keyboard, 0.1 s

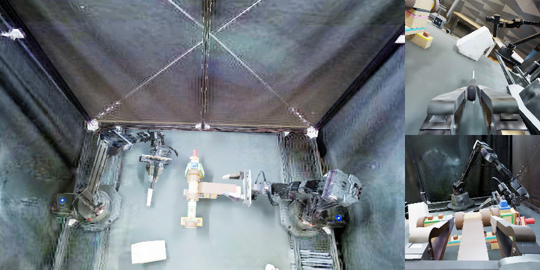R 123 1068 295, -100 0 7, 7 11 99, 60. L -207 1183 351, -3 15 -99, -86 -51 -5, 10. Camera 1246, 2 90 44, 100 -2 0

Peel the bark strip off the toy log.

R> a1 L> x10
